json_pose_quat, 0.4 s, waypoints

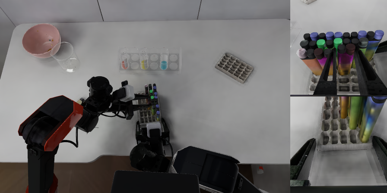R 277 10 14, 92 14 -36, 14 -99 -2, 78. L 333 21 70, 16 -96 -24, -99 -15 -6, 22. Camera 8 -15 868, 40 5 -92, 3 -100 -4
{"right": {"position": [0.277, 0.010, 0.014], "rotation": [0.048, -0.823, -0.053, -0.563], "gripper": 0.078}, "left": {"position": [0.333, 0.021, 0.070], "rotation": [0.381, 0.585, -0.528, 0.483], "gripper": 0.022}}

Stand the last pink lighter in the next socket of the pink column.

{"right": {"gripper": 0.066}, "left": {"position": [0.331, 0.021, 0.065], "rotation": [0.383, 0.588, -0.528, 0.478], "gripper": 0.035}}
